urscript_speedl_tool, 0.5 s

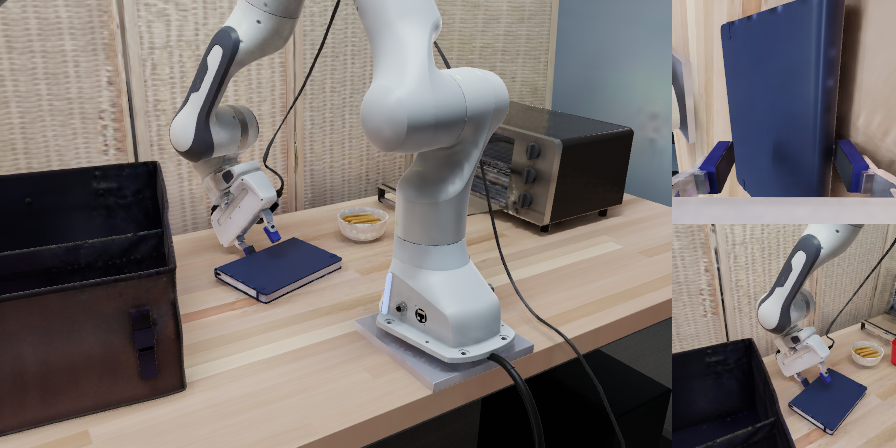R -145 504 1177, 51 71 -48, -52 70 49, 80. Camera 549, 0 36 93, 100 0 0

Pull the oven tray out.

speedl(in_tool([0.001, -0.031, -0.091, 0.00, 0.00, 0.00]), a=5)
rq_move(0)
